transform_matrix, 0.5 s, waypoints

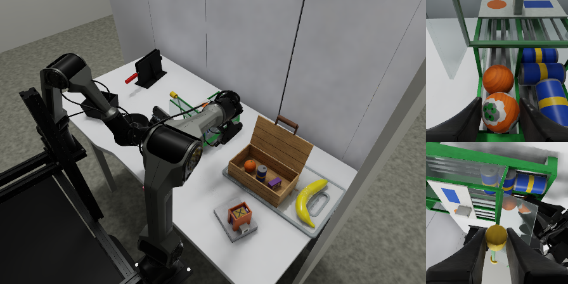R 359 -76 191, 23 60 -76, -96 3 -27, 21. L 320 42 68, 86 -4 -51, -4 -100 0, 41. Camera -122 -603 836, 48 49 -73, 72 -70 0
right matrix: 0.143 -0.962 0.234 0.359 -0.796 0.029 0.604 -0.076 -0.588 -0.273 -0.762 0.191; gripper: 0.021
left matrix: 0.512 -0.040 0.858 0.320 -0.016 -0.999 -0.037 0.042 0.859 0.005 -0.512 0.068; gripper: 0.041

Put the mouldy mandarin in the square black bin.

right matrix: 0.144 -0.961 0.234 0.359 -0.796 0.028 0.604 -0.076 -0.587 -0.273 -0.762 0.191; gripper: 0.018
left matrix: 0.512 -0.039 0.858 0.279 -0.019 -0.999 -0.034 0.045 0.859 0.001 -0.512 0.103; gripper: 0.036
